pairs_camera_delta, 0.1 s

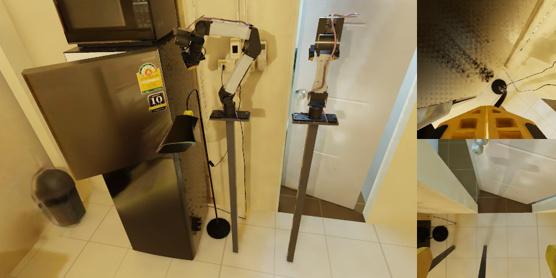R 627 -444 1399, 18 41 90, 97 5 -23, 94. L -94 -362 1278, -26 39 88, 85 -33 40, 0. Camera 1919, -9 -82 -56

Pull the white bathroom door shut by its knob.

R: position x=+4 y=+8 z=+34 rotation rx=+3.0 ry=-0.5 rz=-0.5 | L: position x=-11 y=+21 z=-19 rotation rx=+5.1 ry=-4.3 rz=-0.5
